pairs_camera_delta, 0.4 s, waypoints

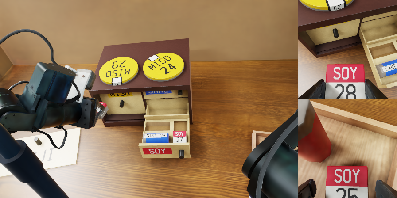R 398 159 689, 7 6 100, 98 -16 -6, 56. L -141 25 666, 39 -4 92, 92 13 -38, 37. Camera 700, -16 -69 -71

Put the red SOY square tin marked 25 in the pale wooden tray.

R: position x=+2 y=-46 z=-38 rotation rx=+5.7 ry=+5.9 rz=-6.9 grip=+1 | L: position x=+104 y=+8 z=+35 rotation rx=-5.2 ry=-3.7 rz=-9.0 grip=-37
